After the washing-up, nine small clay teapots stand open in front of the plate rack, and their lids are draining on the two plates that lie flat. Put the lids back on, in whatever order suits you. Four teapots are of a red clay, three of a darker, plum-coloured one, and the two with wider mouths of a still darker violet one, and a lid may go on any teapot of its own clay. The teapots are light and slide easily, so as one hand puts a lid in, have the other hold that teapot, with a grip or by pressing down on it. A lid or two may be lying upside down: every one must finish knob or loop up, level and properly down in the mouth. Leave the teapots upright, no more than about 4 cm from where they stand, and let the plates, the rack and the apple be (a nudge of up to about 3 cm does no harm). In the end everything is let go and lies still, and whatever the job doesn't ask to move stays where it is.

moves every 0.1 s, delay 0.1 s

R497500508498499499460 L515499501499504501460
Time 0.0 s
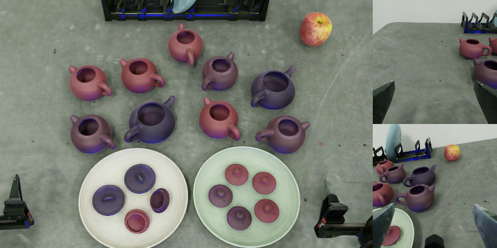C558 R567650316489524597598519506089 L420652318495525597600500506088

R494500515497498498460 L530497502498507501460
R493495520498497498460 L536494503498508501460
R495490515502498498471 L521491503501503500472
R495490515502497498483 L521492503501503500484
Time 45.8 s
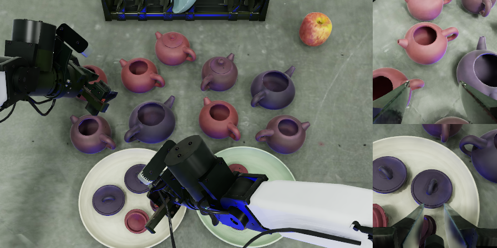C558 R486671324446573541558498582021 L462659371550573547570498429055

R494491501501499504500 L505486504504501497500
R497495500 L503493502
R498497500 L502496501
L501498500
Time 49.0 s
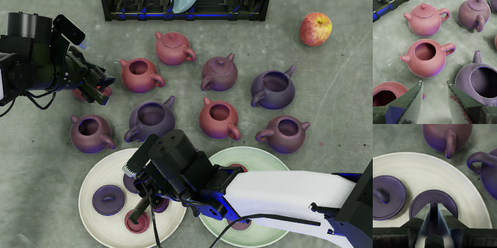C558 R478674329442571540557500583008 L463654372553569550570499428026

R502501500500500499494
R502501500500500500494
R501493501501500501494
R501485501502500502494
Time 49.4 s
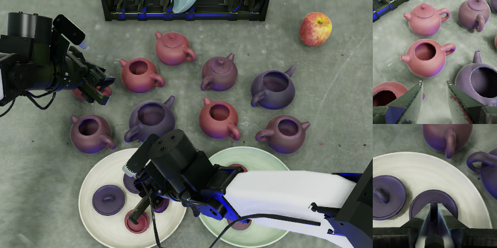C558 R478674329442571540557500582007 L463654372553569550570499428026

R502472502504500505494
R502462504506500508494
R512465510504499505494 L513498500
R519470515502498501494 L525497499
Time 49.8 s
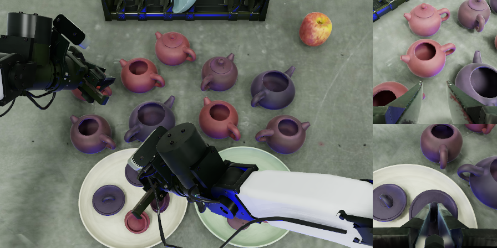C558 R480665330439567543557500582007 L464654372553569550569499428026

R525475517500497498494 L531497500499500501500
R526481517500496498494 L528500501498498502500
R528486517499496498494 L526504500497498503500
R530489517499496498494 L527506499496498503500
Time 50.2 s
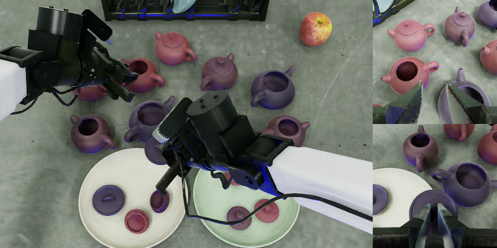C558 R491658337440568541557500582007 L476651372554568550568499427026

R519490511500496499494 L517506500497498503500
R518491512501496500494 L516507500498498503500
R522492514501495500494 L520508500497498503500
R530491520501496499494 L527507499497498502500
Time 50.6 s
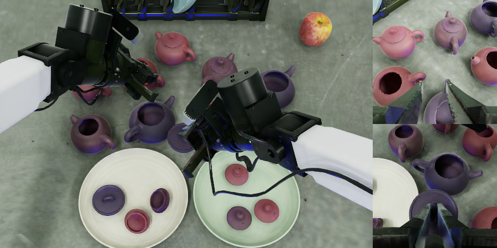C558 R501656342441571538555500584007 L485651371552570549568499427026

R519492513501496499494 L518507499498498502500
R518494512500496499494 L516508501498498503500
R522496514499495499494 L520508502498498503500
R530496519500496499494 L527509500497499503500
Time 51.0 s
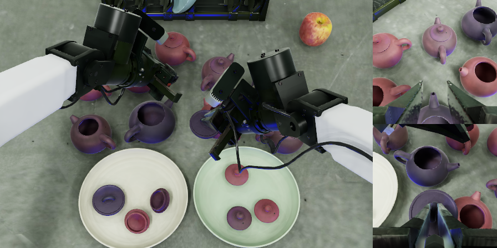C558 R511655349442573536553500585007 L495651371552571548568499427026

R519496512500496500494 L517509499497498502500
R518496511500495500494 L516510500498498503500
R522496514500495499494 L520510501498498503500
R530497518500496498494 L527511499498498503500
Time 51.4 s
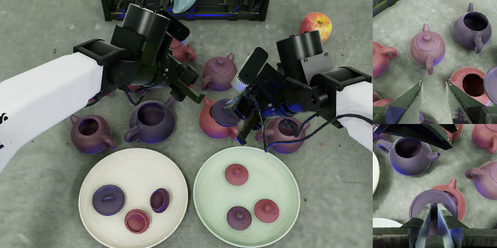C558 R521655355442574534551500586007 L504652371551572547568499427026

R519498511500496499494 L517511499498498503500
R518498510499495500494 L515512501498498503500
R521498514499495500494 L519512502498498503500
R529499518499496499494 L526514500497498503500
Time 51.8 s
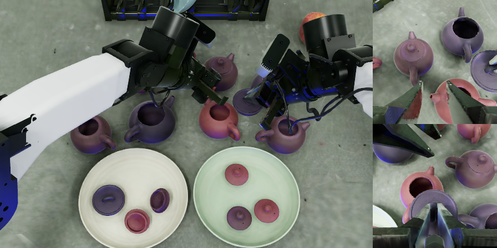C558 R531655361444576532549500587007 L513653370550573546569499427026

R519499511500496499494 L518513498497499503500
R518499510500496500494 L515515500498498503500
R522499514499495500494 L518516502498498504500
R528501517499496500494 L523518500498498504500
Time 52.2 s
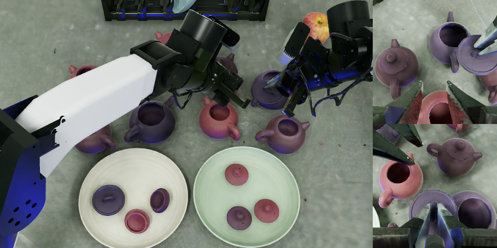C558 R541655367445578530547500588007 L522655370549574545568499427026

R519501510499496500494 L516517498498499503500
R513501507499496501494 L511517500498498503500
R510500508500496501494 L508516502498498503500
R512501508 L508517501498498503500
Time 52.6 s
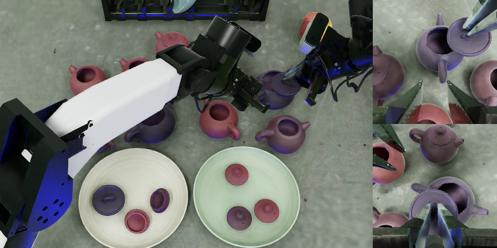C558 R550657373446580527545500589007 L530658369548576544568498427026

R509501506500497501494 L507516500499499503500
R506500504 L505514501499499503500
R504499503 L503513501499499503500
R503499503499498501494 L502512501499498503500
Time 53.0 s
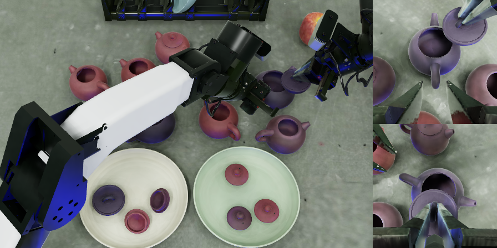C558 R555658375447580526544500590007 L534661369548576543568498427026

R502499503 L502513501499498503500
R502500502 L502513501499499503500
R504500502 L502513500
R502499502 L500512500
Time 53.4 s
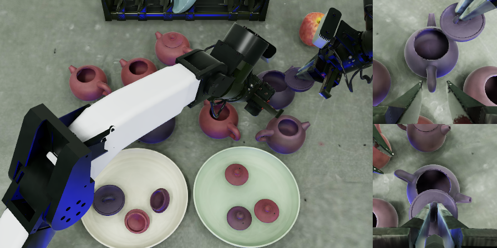C558 R557659377447581525543500590007 L536662369548577543568498427026

R499498500 L498510501
R497497499 L497509502
R496498499 L497509502
R496498499 L496510501
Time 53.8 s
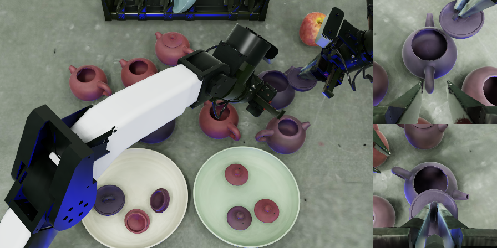C558 R558659377447581525543500590007 L536662368548577543568498427026

R496497500 L496510501
R497498500 L497508501
R498499500 L498506501
L499503500
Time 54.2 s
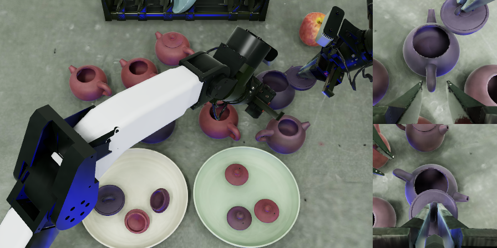C558 R558658377446580525543501590007 L536664369546578543569499427026

hold
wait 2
L502505504
L503509507
L503511507
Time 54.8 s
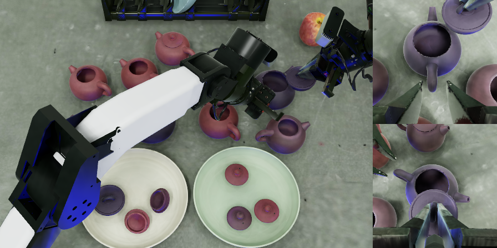C558 R558659377445580525542501591007 L536666369545578543569500428026

L502506505
L503503503
L503504502
L502507502
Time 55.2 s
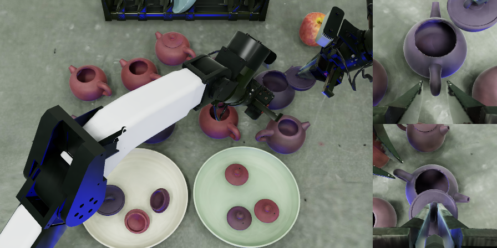C558 R558658377445580525542501591007 L536669371545579543569500428026

L502508502
L502509501
L501507501
L501504501
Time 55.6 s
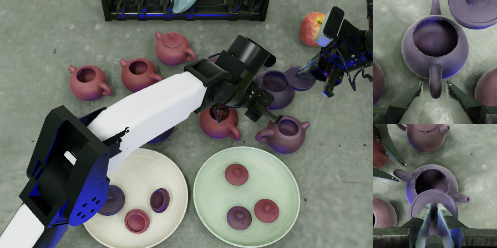C558 R558658377445580525542501591007 L537672371545578543569500428026

L501502501
hold
hold
hold
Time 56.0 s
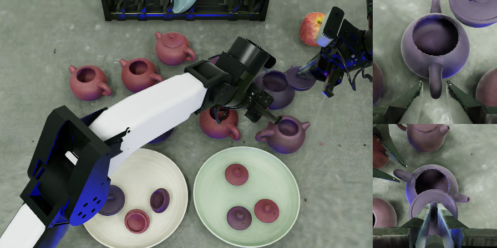C558 R558658377445580525542501591007 L537672371545578543569500428026

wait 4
L500499500500501500474
L500500500500500500474
L500500500500500500488
L500500500500500500487
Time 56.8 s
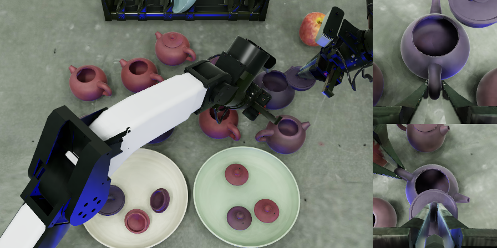C558 R558658377445580525542501591007 L537672372545578543569500428014

L500500500500500500487
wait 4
R489503504
R480506508
R477507510499500499494
R484506509
R490506507
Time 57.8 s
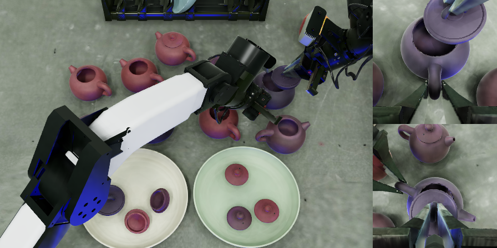C558 R550660379444580523540502592007 L537672372545578543569500428014

R496504505
R499506504
R501508504
R501510503
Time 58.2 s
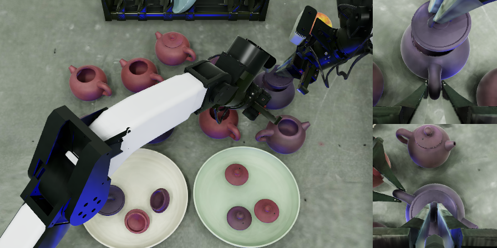C558 R548662381445580523541502591007 L537672372545578543569500428014

R501508502
R502507501502501503495
R502507501504501508495
R503507501505501511494
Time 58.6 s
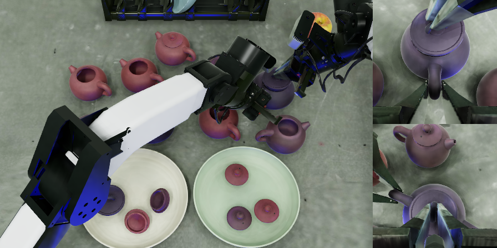C558 R547665381442578525541501591007 L537672372545578543569500428014

R502506501503501508495
R502502501502502504495
R502501500
R502501500
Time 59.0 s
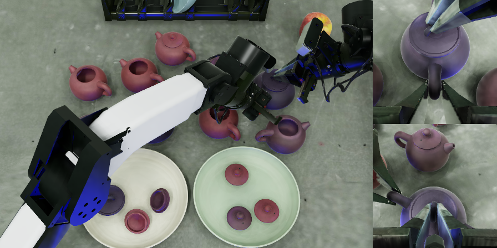C558 R547666381435571528541501591007 L537672371545578543569500427014

R502502500
R503502500
R502502500
R502502500
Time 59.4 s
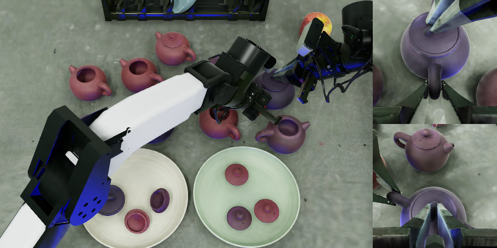C558 R547666381435571529541501591007 L537672371545578543569500427014

R502501500
R502501500
R502501500
R502501500
R502501500
R502501500
R502501500499500499520 L500500500500500500514
R502501500499500499520 L500500500500500499513
R499500500500499500514 L500500500500500500510
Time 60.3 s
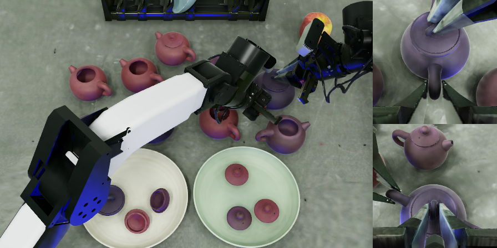C558 R548666381437572528543502590018 L537672372545578543569500427020

R497498501
R497498501
R497498500
R497498500
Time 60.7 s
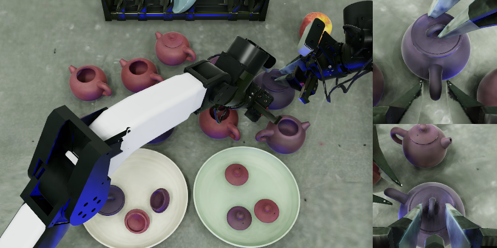C558 R548667381437572528543502590025 L537672372545578543569500428025

R503488497503499501500 L499490497500500499500
R509477495506500501500 L498480496501500498500
R507476496506500500500 L495472487502502497500
R502481499505500500500 L493466479503504496500
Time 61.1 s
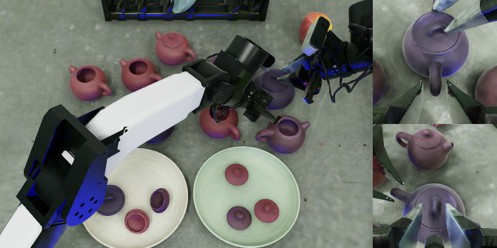C558 R550662380436571531542499591025 L535670370545578543569500428025

R497489498 L494468476504505496500
R491492496501501501500 L494474472504506496500
R487492494 L492480468503506496500
R485492495500502501500 L492483468503506496500
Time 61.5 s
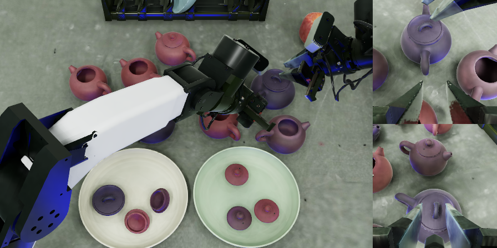C558 R548658379436569532542496591025 L531661361550576543566500425025

R486493495500503501500 L492487468504506496500
R486494495499504501500 L490492467504507496500
R487494496500504500500 L491494467504506496500
R487494496500504500500 L491498468504506495500
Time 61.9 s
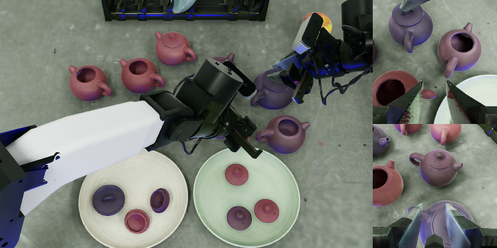C558 R542656376435569533543498590025 L526659348554573541561500420025

R487494496500504501500 L492503468504506495500
R488495497500504501500 L492505471504506496500
R493496499500503500500 L497500482503504497500
R494496500500503500500 L499500488503504496500
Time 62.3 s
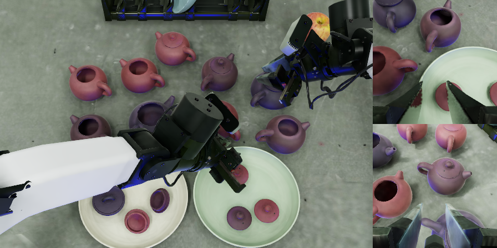C558 R536655374435568534546500589025 L522662336559571540556500417025

R495497499500503500500 L498504489503504496500
R494497499 L498506488502504497500
R496496500 L500503490502503497500
R497497500 L501500492502503497500
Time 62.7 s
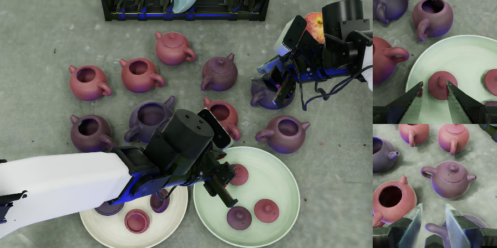C558 R534655373435568534547501588025 L520666332561569539553500415025

R498497500501503500500 L501499493502502498500
R498497500 L500499494502502498500
R498497501 L500499494502502498500
R498497501 L499500495502502498500
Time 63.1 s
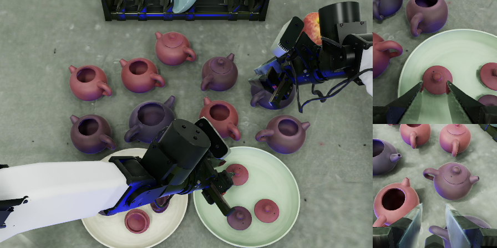C558 R532654372435568534548502588025 L520668330563568538552500415025

R498497501 L500499495502502498500
R500497502 L501497497502502498500
R501497502 L502495498501502498500
R502498502 L502494499
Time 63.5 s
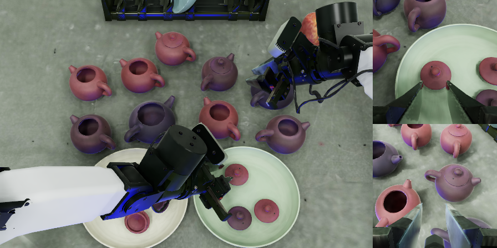C558 R531654372435568535548502588025 L519670329563567539551501414025

R502498502 L501495498
R502497502 L501495499
R501498502 L501495499
L501496499
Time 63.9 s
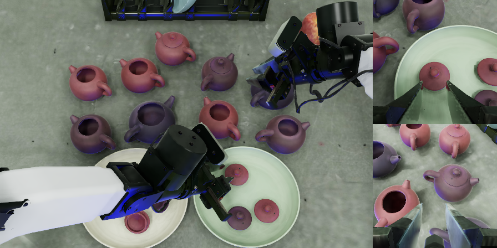C558 R532654372435568536549501587025 L519669328564567538551501414025

L500498500
hold
hold
hold
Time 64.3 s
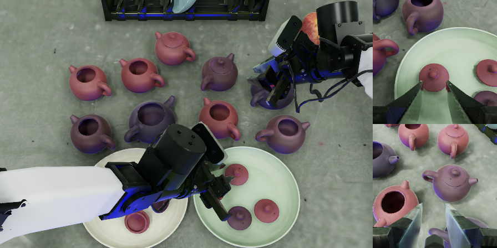C558 R532654372436568536549501587025 L519668328565566538550501414025

hold
L505504503
L509508506
L511510507
L510510505
L509507504
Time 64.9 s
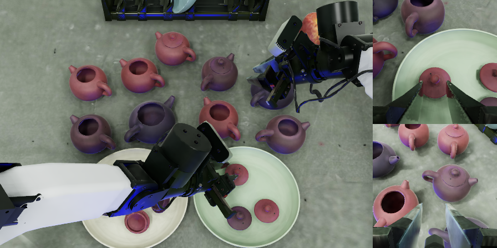C558 R532654372436568536549501587025 L522670330565566538550501413025

L507507504
L504505503
L504506502
L504507503
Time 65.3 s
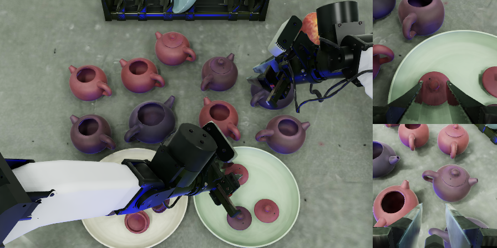C558 R532654372436568536549501587025 L524672331565566538550501413025

L505509503
L503507502
L502504501
L502502501
